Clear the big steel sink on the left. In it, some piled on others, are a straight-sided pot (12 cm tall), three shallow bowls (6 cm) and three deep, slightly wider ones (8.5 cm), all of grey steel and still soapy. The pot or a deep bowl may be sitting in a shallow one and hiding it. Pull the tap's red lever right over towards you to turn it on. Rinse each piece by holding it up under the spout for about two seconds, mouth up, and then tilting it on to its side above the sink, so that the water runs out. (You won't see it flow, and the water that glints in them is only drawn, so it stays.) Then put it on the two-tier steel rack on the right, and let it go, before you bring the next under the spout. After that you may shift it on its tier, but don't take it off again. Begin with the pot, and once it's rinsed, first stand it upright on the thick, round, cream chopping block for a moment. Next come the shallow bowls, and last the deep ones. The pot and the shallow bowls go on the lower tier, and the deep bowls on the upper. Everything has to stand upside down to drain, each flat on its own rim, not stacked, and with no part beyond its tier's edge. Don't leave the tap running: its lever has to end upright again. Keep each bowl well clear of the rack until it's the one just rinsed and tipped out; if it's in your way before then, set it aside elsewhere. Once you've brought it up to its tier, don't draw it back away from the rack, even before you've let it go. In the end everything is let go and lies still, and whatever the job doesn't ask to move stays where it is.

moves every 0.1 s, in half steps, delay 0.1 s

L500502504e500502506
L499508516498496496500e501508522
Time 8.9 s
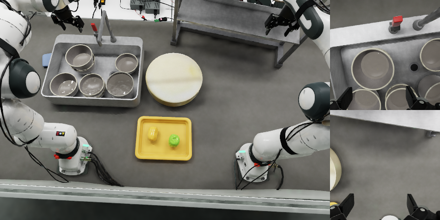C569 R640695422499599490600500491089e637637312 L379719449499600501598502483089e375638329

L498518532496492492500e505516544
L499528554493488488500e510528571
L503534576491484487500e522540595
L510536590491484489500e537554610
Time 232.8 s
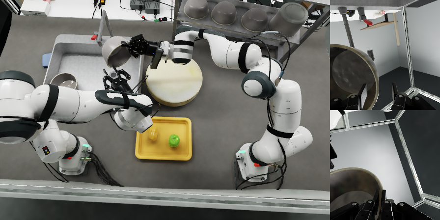C569 R453693411408462489534411530009e601671351 L435711388445489583419484444046e392636306

R533498554516510495492 L486524475505486486500
R555494541524516493492 L469530490508478473500
R550496525524516493492 L472524502507480478500
R563492514525520488492 L469526512506476476500
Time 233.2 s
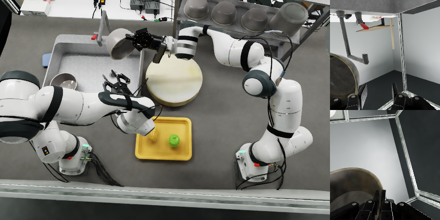C569 R458691420408462493536409522009e603670351 L433714382440492579421491439046e394637306

R575488507529524488492 L463528516508474471500
R570488506525524488492 L465528516508476473500
R581486507527526488492 L461530516508474471500
R587486511529530488492 L461534516506472470500
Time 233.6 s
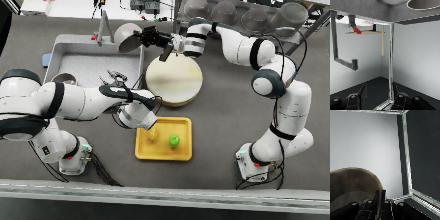C569 R468688422406465498535406506009e609662348 L428718383430498572428503430046e395637308

R577488509527528490492 L465534516506476472500
R581486511527528488492 L465536518506476470500
R585484511529528488492 L461538516506474468500
R577484511527526490492 L465536516506476470500
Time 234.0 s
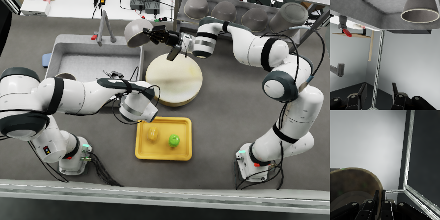C569 R480686424405468506531406488009e615654341 L422722384422506562439516422046e395637310

R583480513527528490492 L463534516506476468500
R587476513530530492492 L459534517506474466500
R577476511528526492492 L463530514506478468500
R581474511530526492492 L459528515506476468500
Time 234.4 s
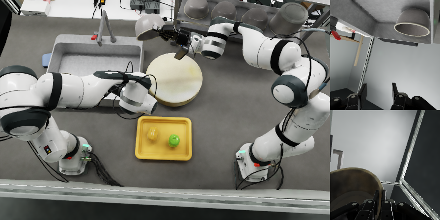C569 R491683426406471515524407471009e620647333 L416727385416516552452526416046e394637312

R585470511532528494492 L455526513508476463500
R577470509528524494492 L459522513506478468500
R583468509530526494492 L455522513508478465500
R587464511532526494492 L451526511508476463500
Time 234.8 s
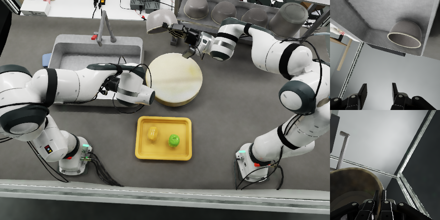C569 R503681428407472524516412456009e623643325 L411732386414527542468535412046e392637312

R577466509528524496492 L452524509508478467500
R581464509530524496492 L446526507508478467500
R585462509532526496492 L444530505508476465500
R575464507530524496492 L448528503508480467500
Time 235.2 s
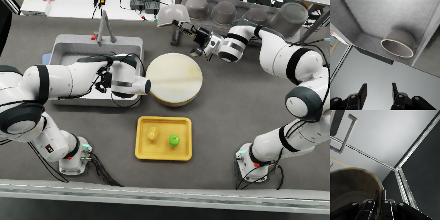C569 R515678430410471532506419442009e626639318 L406735388414539533485541410046e388636312

R581462509530526496492 L446528503508478467500
R583460509532526496492 L444528503510476465500
R575460507530524496492 L450526503508478467500
R579460509530524496492 L446528503508478465500
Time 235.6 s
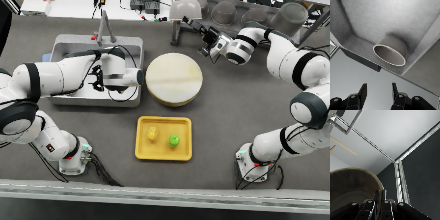C569 R527675432414468539495428431009e628637311 L400740388417551524503546411046e383635310

R583458511532526496492 L446530501510476465500
R573460510530522496492 L450528499508480467500
R577458509530524496492 L448530499508478467500
R581458509532526496492 L448532499510476465500
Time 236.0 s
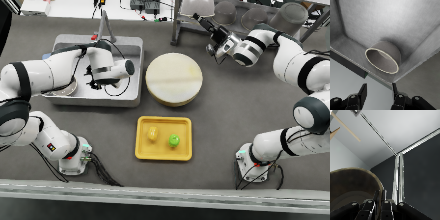C569 R539672434418465545484439423009e629636306 L394744390423562516520547414046e377634307

R571460508530524496492 L454528499510478467500
R577458507532524496492 L450528499510478467500
R581456509532526496492 L450530497510476465500
R571458510530522496492 L456528497508480467500
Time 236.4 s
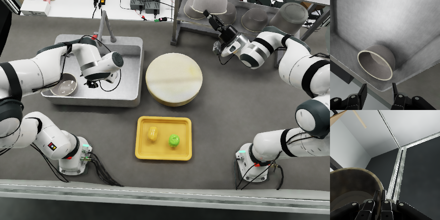C569 R551669436423460550471451418009e630636303 L389748391432572510537546419046e372634304

R575458509530524496492 L454530497508478465500
R579456511532526496492 L452530497510476465500
R571460510530522496492 L458528495510478467500
R575460511530524496492 L454530495510476465500
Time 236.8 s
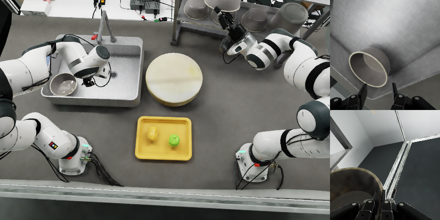C569 R563665438429455554459464416009e631635300 L383753392443582505554542427046e367634301

R577460515532524496492 L453532493510474463500
R563464512526520496492 L461526492508480469500
R560468528524518497492 L457530493510478465500
R559472544524518497492 L458532495510476461500
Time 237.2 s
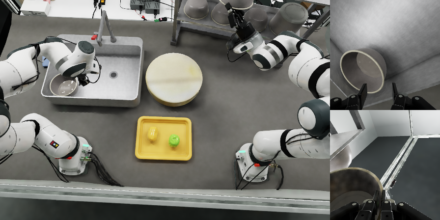C569 R574662440435449556448476418009e632635300 L376757393455590501569535436046e363635298

R543476541518512497492 L468526494508480469500
R534486564514508499492 L465524492508482469500
R527494586510504499492 L467524492508482469500
R522498597510502499492 L470524494508484469500
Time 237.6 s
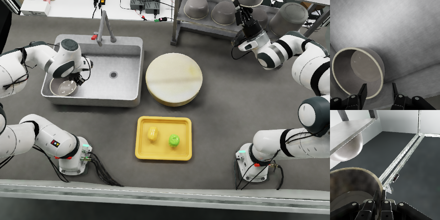C569 R583660443438446557441483421008e633636302 L371761394469595500581527448046e359636296

R519504611508500500492 L464528494508482465500
R513510613508498500492 L464528494510482463500
R504512604506494498492 L468526494510484467500
R500514592506494496492 L479516489506490476500
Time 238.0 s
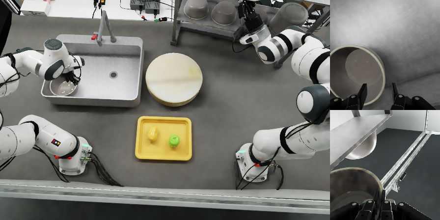C569 R588661455442444559439483423008e635637312 L365766395483599500590515459046e357636295

R495514578506492494492 L493508488505498486500
R494512564506492494492 L505500490503502492500
R491508547506492494492 L509498491504504494500
R488512535506492494492 L507500490504504494500
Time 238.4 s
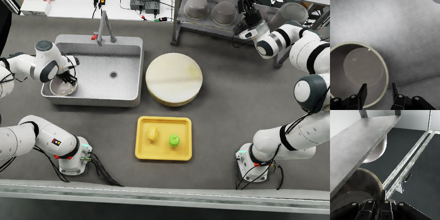C569 R590663464442444559439483423008e637640321 L362767395489599501592510463046e355637294

R486516527506492494492 L507500490504504496500
R485518523506492494492 L507500490504506496500
R485520521506492494492 L507500490504504496500
R485522521504492494492 L507498490504504496500
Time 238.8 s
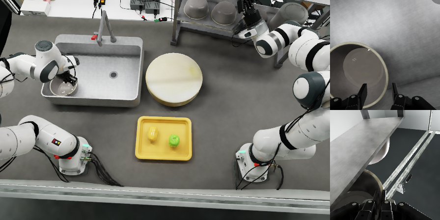C569 R590665466442443558439483423008e637641324 L363767395489599501592510463046e355637294

R485526523504492494492 L505498490504504496500
R485528523502492494492 L505498490504504496500
R487526523502492494492 L505498490504504496500
R487524523500492494492 L505498490502504496500
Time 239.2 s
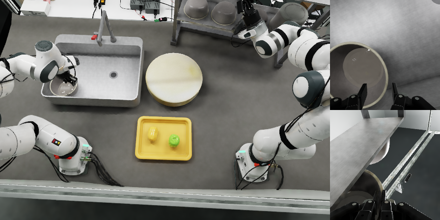C569 R590665466442442558438485423008e637642325 L363767395489599501592510463046e355637294

R487522523500492494492 L505498490502504496500
R487522523500492494492 L505498490502504496500e483508479
R487520521500492494492 L503498492502504496500e483506481
R487520521500492494492 L503500492502504496500
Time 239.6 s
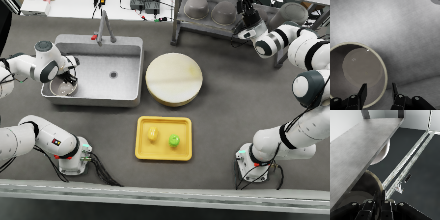C569 R590666466442442558438485423008e638642326 L363767395490599502593510463046e355637293

R487520521500492494492 L503500492502506496500
R487520521500492494492 L505500492502506498500
R487520521500492494492 L505500492502506498500
R487516521500492496492 L506500494502506498500
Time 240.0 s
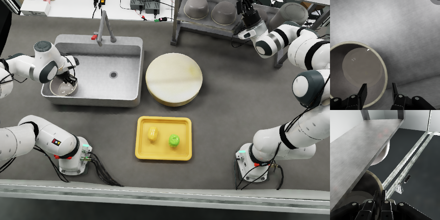C569 R590667466441443557439486422009e638642326 L363767394491600502593509464046e354637293

R489510519 L504500494502506498500
R493504510 L504500494502506498500
R494500504 L504500494
R494500500 L504500494
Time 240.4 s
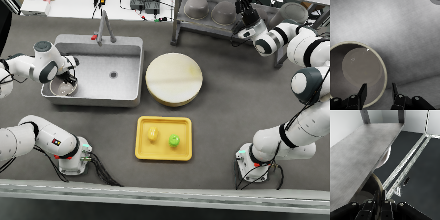C569 R589668469439444556440487421009e638644329 L363767394491600502593509464046e354637293

R496500498 L504500494
R494500498 L504500496
R494500498
R496498498
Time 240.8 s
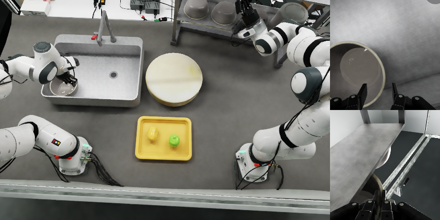C569 R589668469439444556440487421009e638644330 L364767393492600502592508462046e353637292

R496498498 L496500502
R496500498 L494500502
R496498498 L494500502
R496498498 L494500502
R496498498498498500518 L494520502500500504512
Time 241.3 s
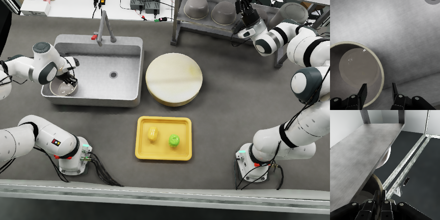C569 R589668469439444556440487421009e638644330 L364767393493600502592507462046e353638291

R496498498498498500518 L494540502500500504512
R496498498498498500518 L494556500500500502512
R496498498498498500508 L490568501
R505516488489498491500 L486572503496500506500
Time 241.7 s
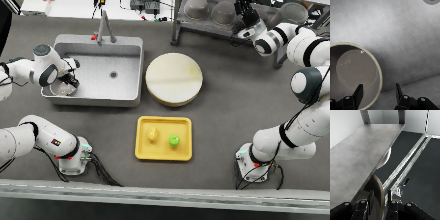C569 R589669469439444556440487421026e638644330 L365771393495600504592507461059e353637293

R517536477481498481500 L484570507497500508500
R528542464476502473500 L483564509497500508500
R535534448476506471500 L481560509497500508500
R533512424482516469500 L480556507495500508500
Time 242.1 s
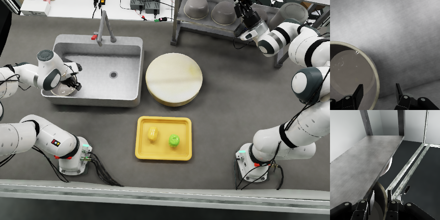C569 R591675469434453558440487421026e639643327 L365778393495600505592506461059e356636300

R530494404486522467500 L480554507495500508500
R523482392492526464500 L484540505496500506500
R521478386496526464500 L484530507496498506500
R512474401496526466500 L486520507496498504500
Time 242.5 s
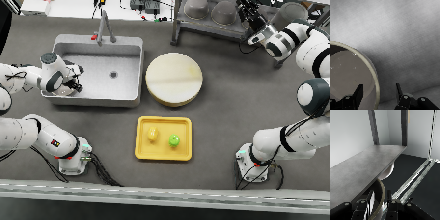C569 R595675461433467567432491428026e637638314 L364784393494600504592508461059e360635307

R503476418494524470500 L486514507
R485462447490522473500 L488512507
R474448470484522475500 L488510507
R469440490483522481500 L488510507
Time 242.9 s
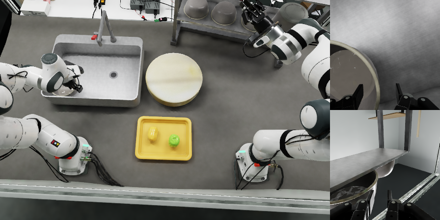C569 R595671453437480575424499436026e633635296 L364785393493600504592508461059e360635308

R470434502483520485500 L488510507
R481446521487516491500 L488510507
R494464536490512495500 L488510507
R509486554492508498500 L490510507
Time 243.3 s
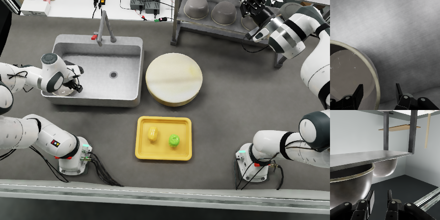C569 R591661454443491581418502443026e631635291 L364785393493600504592508461059e360635308

R516504571492504498500 L491510509
R517514581494502500500 L495508508
R519514581 L498504506
R516512571 L500502504
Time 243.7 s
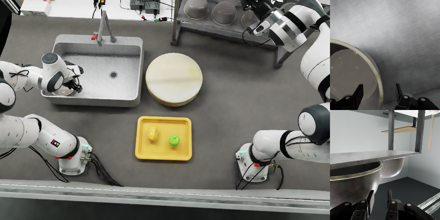C569 R593660462444493582417502444026e632635296 L363786393492600503592509461059e361635310

R514506559 L502500504
R511502545 L502500504
R510500535 L502500504
R510498525 L502500504
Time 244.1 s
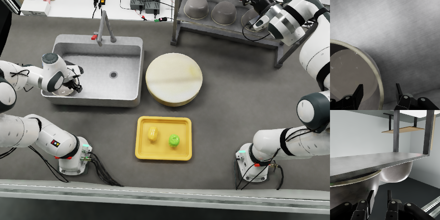C569 R594661471444493582417501444026e633636305 L362786393492600503592509461059e362635311

R509498521 L502500504
R509500519 L502500504
R509500521
R509500521
